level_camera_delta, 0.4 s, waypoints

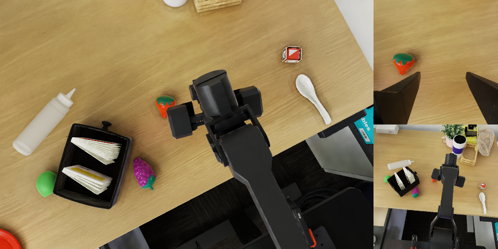R 44 761 87, -17 90 39, 96 7 26, 63. Camera 858, 0 100 5, 100 0 0

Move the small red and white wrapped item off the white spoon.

R649525579515522497501
